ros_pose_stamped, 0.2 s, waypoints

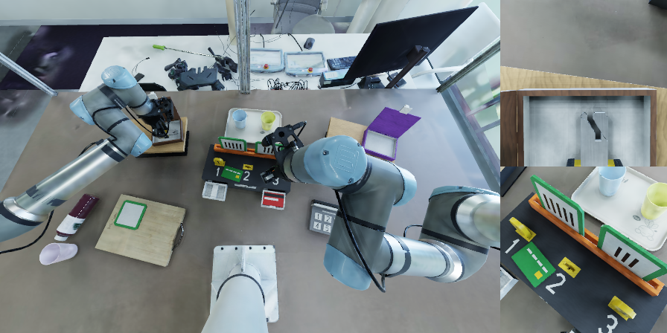R 377 -116 283, 29 17 -94, 48 -88 -1, 58. L 627 366 124, 0 0 -100, -98 -17 0, 38. Camera 192 -36 802, 35 0 -94, -1 -100 -1
right_pose: {position: {x: 0.3769, y: -0.1158, z: 0.2829}, orientation: {x: -0.954, y: -0.244, z: -0.166, w: 0.046}}
right_gripper: {position: 0.0582}
left_pose: {position: {x: 0.6270, y: 0.3656, z: 0.1238}, orientation: {x: -0.766, y: 0.643, z: 0.000, w: 0.001}}
left_gripper: {position: 0.0377}

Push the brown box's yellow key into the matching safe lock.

right_pose: {position: {x: 0.3863, y: -0.0452, z: 0.3210}, orientation: {x: -0.947, y: -0.170, z: -0.199, w: 0.187}}
right_gripper: {position: 0.0577}
left_pose: {position: {x: 0.6101, y: 0.3658, z: 0.1810}, orientation: {x: -0.766, y: 0.643, z: 0.002, w: 0.001}}
left_gripper: {position: 0.0003}
